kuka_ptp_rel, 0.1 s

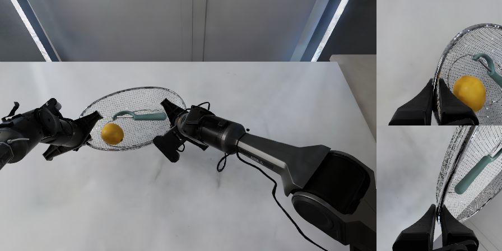R joints 50 120 -91 -27 35 -70, 401 62 109, 56 21 -81, 52 67 53, 8. L joints 5 89 -50 -16 31 -24, 349 315 115, 43 -5 -90, 57 -76 31, 8. Camera -22 32 714, 57 1 -82, 1 -100 0

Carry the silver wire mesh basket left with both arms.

R: PTP_REL {A1 0.58, A2 1.51, A3 -2.65, A4 1.77, A5 0.35, A6 -2.89}
R: GRIP(0.4)
L: PTP_REL {A1 2.28, A2 -1.48, A3 1.70, A4 -0.24, A5 -0.16, A6 0.61}
L: GRIP(0.0)
